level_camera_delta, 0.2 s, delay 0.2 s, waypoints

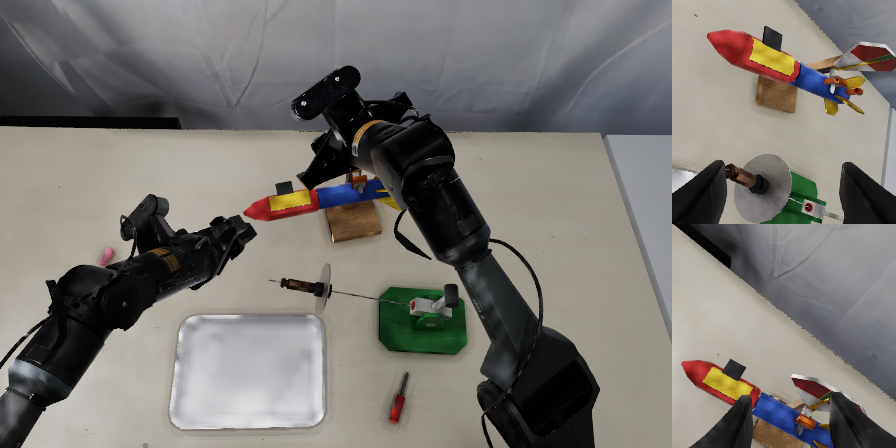R 23 542 435, -31 67 67, 75 -26 61, 40. L -116 644 320, 45 65 61, 67 -70 25, 58. Camera 926, 4 88 48, 100 -4 0

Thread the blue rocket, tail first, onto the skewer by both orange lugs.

R549538521478532518501 L521494528512526534499
